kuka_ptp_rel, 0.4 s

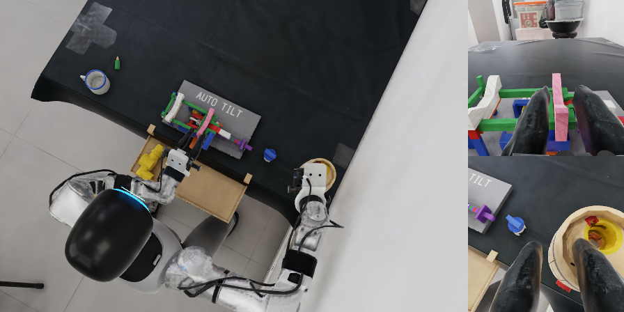R joints -64 -103 61 -5 86 34 22, 317 -253 172, 61 34 -72, 47 -88 -2, 25. L joints -18 19 -61 -8 -17 -4 70, 287 36 114, 100 4 0, 4 -100 -1, 21. Camera 101 -177 1220, 16 9 -98, 49 -87 0

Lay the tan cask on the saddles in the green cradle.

R: PTP_REL {A1 0.03, A2 2.32, A3 0.11, A4 1.20, A5 -0.09, A6 0.54, A7 -1.51}
R: GRIP(22.5)
L: GRIP(20.1)
